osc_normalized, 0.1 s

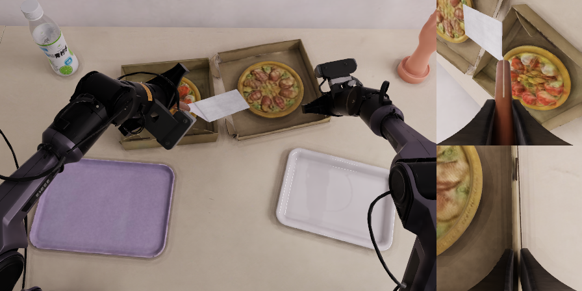R 517 -238 39, 50 13 -86, 26 -97 0, 6. L 389 117 226, 49 -23 -84, -54 68 -50, 15. Camera 10 -7 874, 41 3 -91, 5 -100 -1

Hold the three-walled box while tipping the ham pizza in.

[0.000, 0.000, 0.000, 0.000, 0.000, 0.000, 1.00, -0.003, -0.003, -0.001, 0.000, -0.007, 0.000, 1.00]
